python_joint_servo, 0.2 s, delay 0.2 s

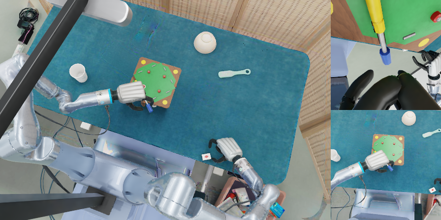R joints -7 -90 68 -54 -32 -63 -95, 235 -330 60, -39 65 -66, 85 52 1, 42, tips -23 87 123, -42 120 147, -39 76 93, -50 75 74, -64 75 60. L joints -56 -82 4 -105 82 63 19, 299 -5 185, -26 -62 -74, 59 -71 38, 35, tips 12 92 124, 34 118 149, 30 72 85, 43 78 70, 57 75 56. Camera 7 -193 1224, 28 10 -95, 34 -94 0
right.servo_j([-0.120, -1.569, 1.191, -0.936, -0.558, -1.104, -1.663])
right.gripper.move(0.042)
right.move_thumb(-0.023, 0.087, 0.123)
right.move_index(-0.042, 0.120, 0.147)
right.move_middle(-0.039, 0.076, 0.093)
right.move_ring(-0.050, 0.075, 0.074)
right.move_little(-0.064, 0.075, 0.060)
left.servo_j([-0.978, -1.425, 0.068, -1.826, 1.435, 1.099, 0.337])
left.gripper.move(0.035)
left.move_thumb(0.012, 0.092, 0.124)
left.move_index(0.034, 0.118, 0.149)
left.move_middle(0.030, 0.072, 0.085)
left.move_ring(0.043, 0.078, 0.070)
left.move_little(0.057, 0.075, 0.056)

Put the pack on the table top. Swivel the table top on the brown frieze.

right.servo_j([-0.109, -1.609, 1.186, -0.859, -0.558, -1.132, -1.699])
right.gripper.move(0.047)
right.move_thumb(-0.023, 0.087, 0.122)
right.move_index(-0.041, 0.119, 0.147)
left.gripper.move(0.033)
left.move_ring(0.043, 0.079, 0.070)
